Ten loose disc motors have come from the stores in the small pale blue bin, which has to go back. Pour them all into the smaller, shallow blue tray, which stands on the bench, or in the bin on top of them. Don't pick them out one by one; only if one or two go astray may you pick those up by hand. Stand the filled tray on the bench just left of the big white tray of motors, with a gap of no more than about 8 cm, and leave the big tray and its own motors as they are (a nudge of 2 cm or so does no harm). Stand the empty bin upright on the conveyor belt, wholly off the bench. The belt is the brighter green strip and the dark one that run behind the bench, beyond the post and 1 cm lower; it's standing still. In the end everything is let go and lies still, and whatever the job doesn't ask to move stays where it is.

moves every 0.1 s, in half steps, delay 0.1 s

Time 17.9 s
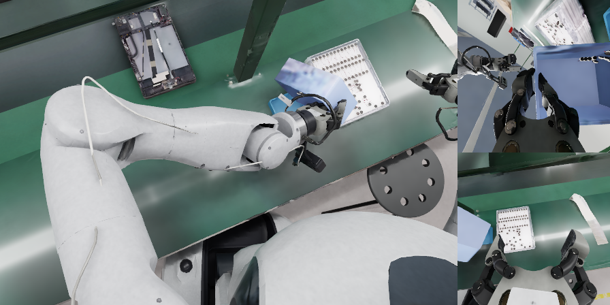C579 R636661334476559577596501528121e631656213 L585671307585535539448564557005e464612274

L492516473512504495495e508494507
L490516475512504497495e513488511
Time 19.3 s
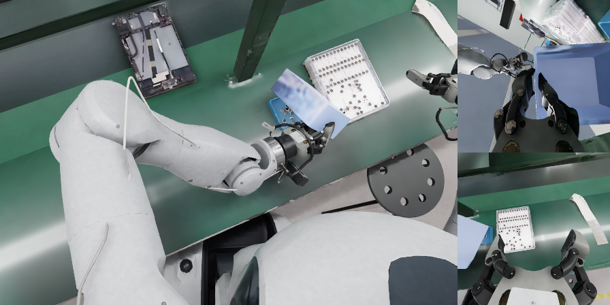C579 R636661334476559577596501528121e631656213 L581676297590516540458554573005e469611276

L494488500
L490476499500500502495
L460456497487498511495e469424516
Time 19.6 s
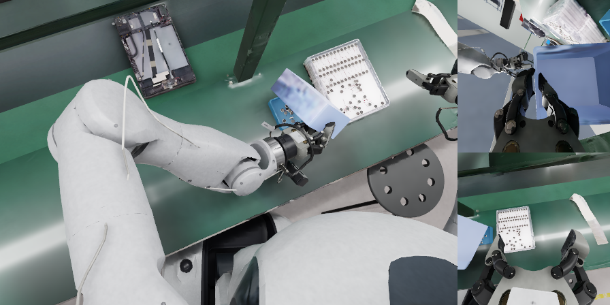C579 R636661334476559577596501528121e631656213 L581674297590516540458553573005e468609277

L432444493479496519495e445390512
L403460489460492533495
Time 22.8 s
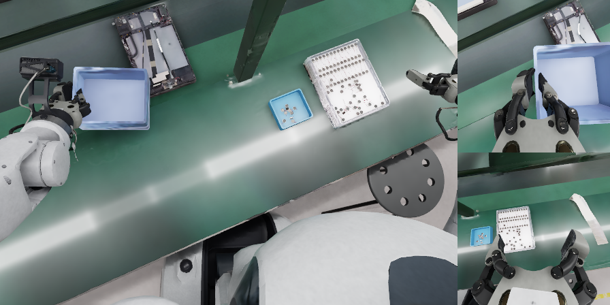C579 R636661334476559577596501528121e631656213 L433683315495567574600500507005e418584216

L385546544502450500495
L412570532502468502495e513558551
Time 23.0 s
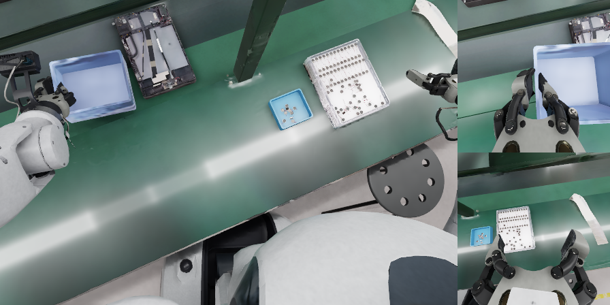C579 R636661334476559577596501528121e631656213 L421687320481567571596499527005e419586222

L440586520502484502495e515568541
L472578506500492498495
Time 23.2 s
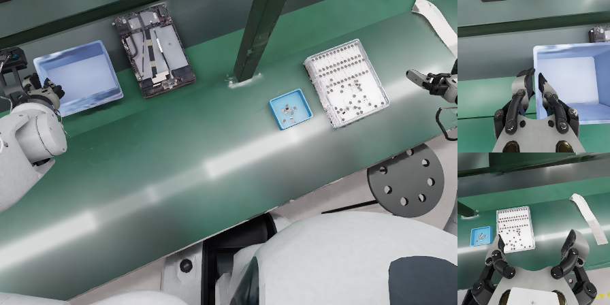C579 R636661334476559577596501528121e631656213 L413693324474566570593499536005e420591228

L482560495
L494530502
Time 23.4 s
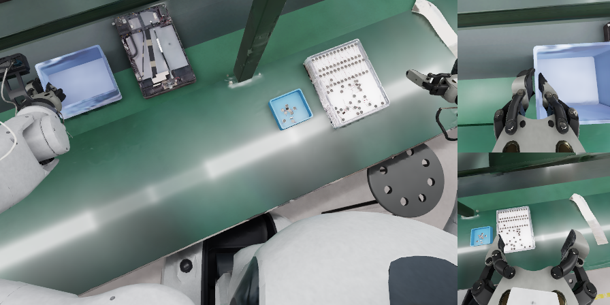C579 R636661334476559577596501528121e631656213 L411701323472567568593500538005e422596231

L496518504
L496508500
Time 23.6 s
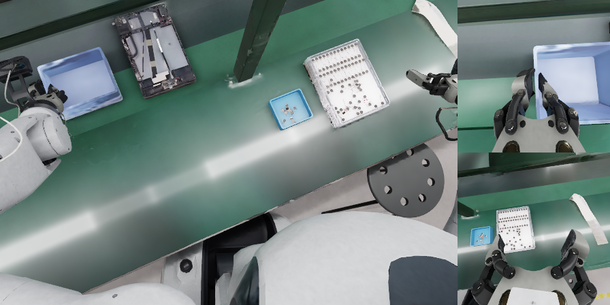C579 R636661334476559577596501528121e631656213 L411704324472567568593500538005e422598232

L496502500
L496500500
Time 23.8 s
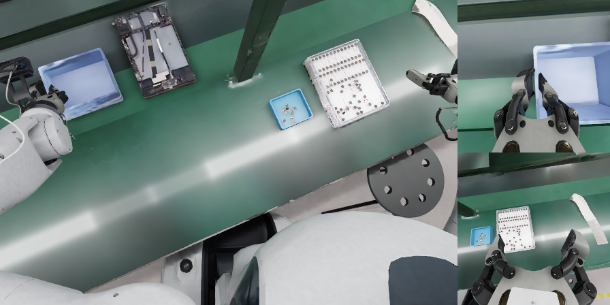C579 R636661334476559577596501528121e631656213 L411705324472567568593500538005e423599232

L496500500
L496498500
L496498500
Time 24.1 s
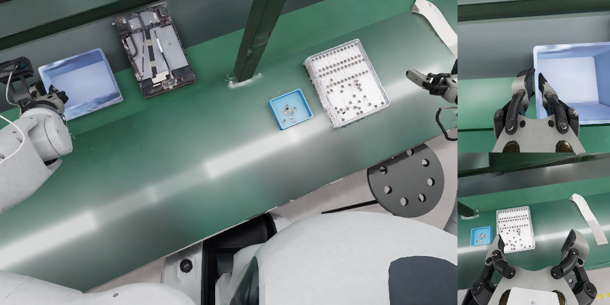C579 R636661334476559577596501528121e631656213 L411705324472567569593499538005e423599232

hold
hold
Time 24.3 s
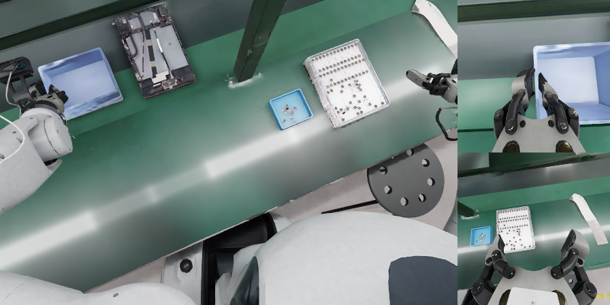C579 R636661334476559577596501528121e631656213 L411705324472567569592499538005e423599232

hold
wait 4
L500500500500500500531
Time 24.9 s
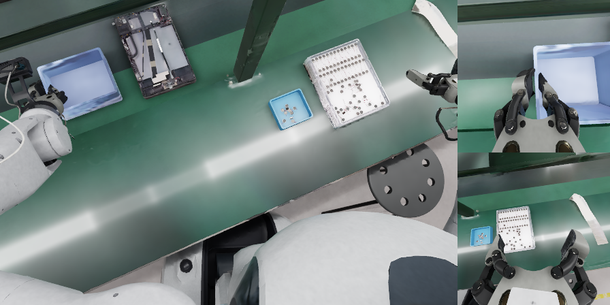C579 R636661334476559577596501528121e631656213 L411705324472567569592499538005e423599232

L500500500500500500531
L500502498500500500524
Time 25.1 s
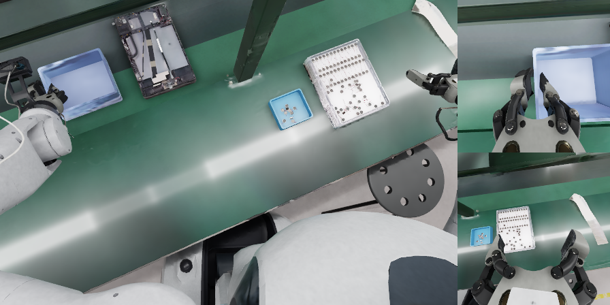C579 R636661334476559577596501528121e631656213 L410704324472566569592499538020e423599232

L502502498500500500507
L505492492
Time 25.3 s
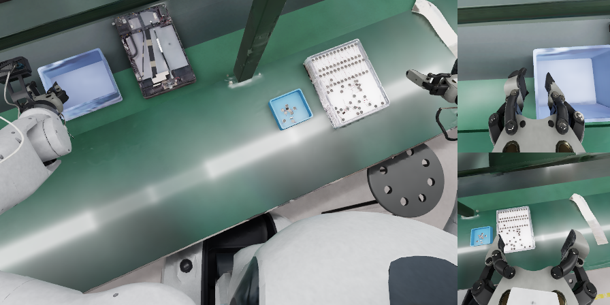C579 R636661334476559577596501528121e631656213 L410704324472566569592499538034e423599232

L505482486
L510454479
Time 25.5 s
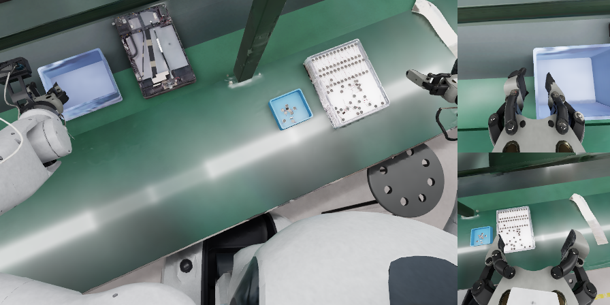C579 R636661334476559577596501528121e631656213 L411703323472566569592499538035e422597231

L514430471
L518418467
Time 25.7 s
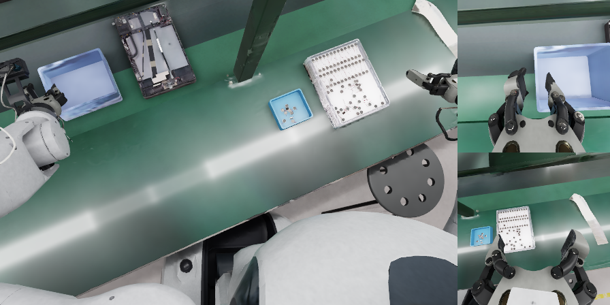C579 R636661334476559577596501528121e631656213 L411700321472567569592499539035e421595229

L518418465
L514440475
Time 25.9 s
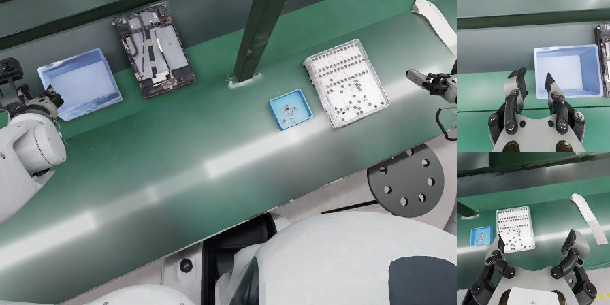C579 R636661334476559577596501528121e631656213 L413690317472567569592499539035e419588222

L509460487
L506482494
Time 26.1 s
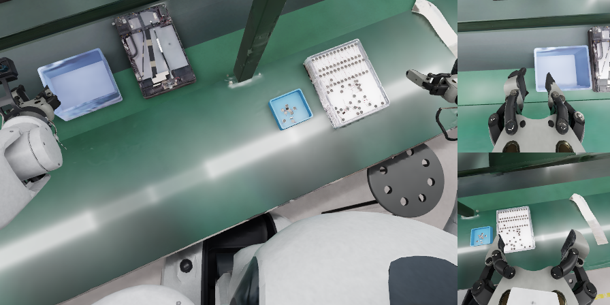C579 R636661334476559577596501528121e631656213 L414685314472566569592499539035e418585217

L504494498
hold
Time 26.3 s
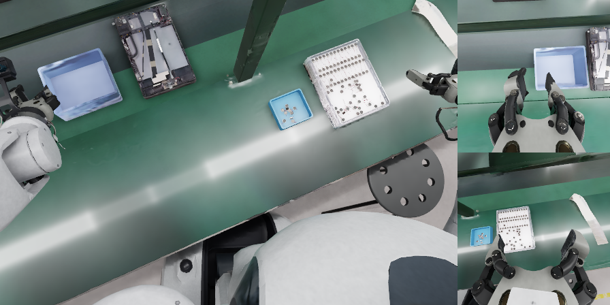C579 R636661334476559577596501528121e631656213 L414683314472566569592499538035e418584216

hold
hold
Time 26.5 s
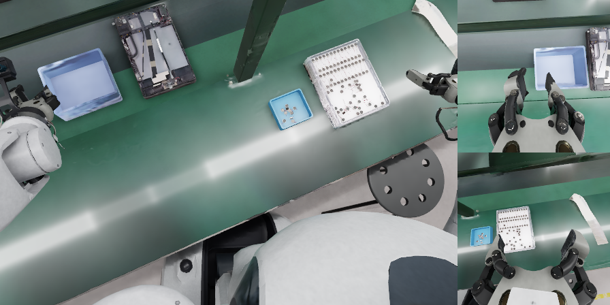C579 R636661334476559577596501528121e631656213 L414683314472566569592499538035e418584216

hold
hold
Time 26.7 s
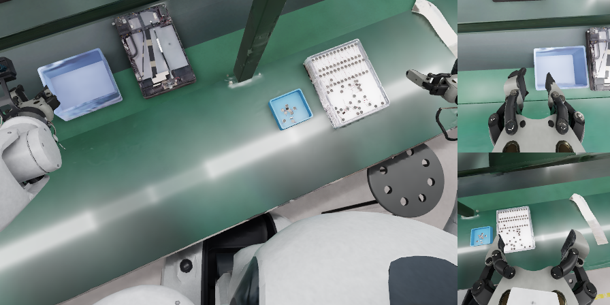C579 R636661334476559577596501528121e631656213 L414683314472566569592499538035e418584216

hold
hold
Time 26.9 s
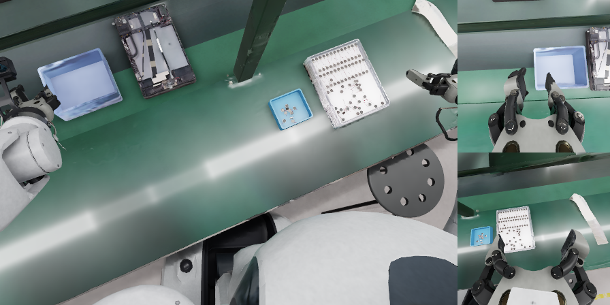C579 R636661334476559577596501528121e631656213 L414683314472566569592499538035e418584216

hold
hold
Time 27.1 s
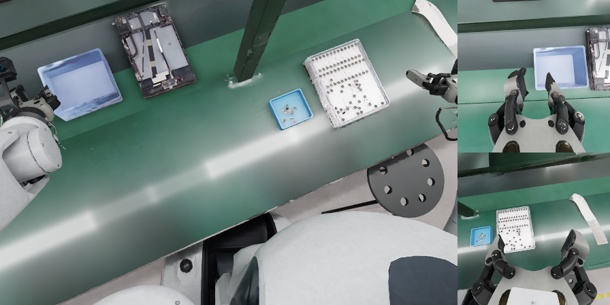C579 R636661334476559577596501528121e631656213 L414683314472566569592499538035e418584216

hold
hold
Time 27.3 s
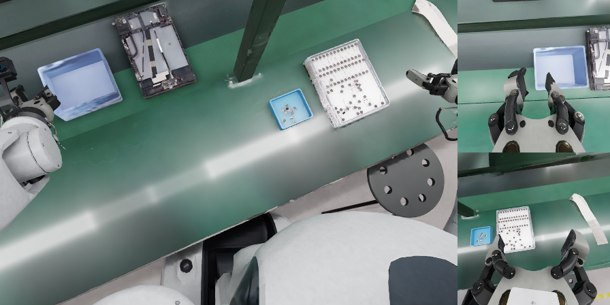C579 R636661334476559577596501528121e631656213 L414683314472566569592499538035e418584216

hold
hold
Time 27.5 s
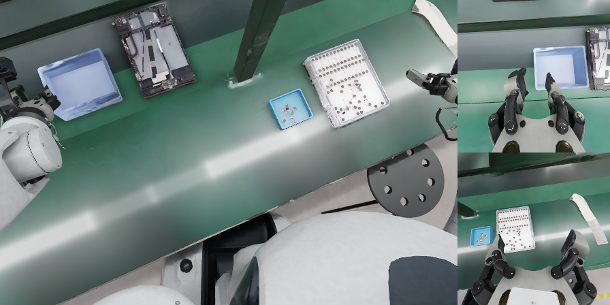C579 R636661334476559577596501528121e631656213 L414683314472566569592499538035e418584216

done
